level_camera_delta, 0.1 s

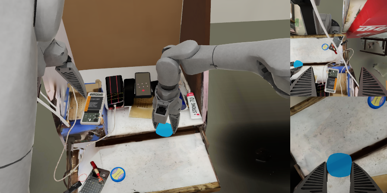R 60 820 606, -1 100 2, -95 -1 31, 64. L -242 503 481, 3 100 -2, -99 3 -10, 119. Camera 906, -2 73 69, 100 2 0

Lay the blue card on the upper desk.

R508503521501518501497
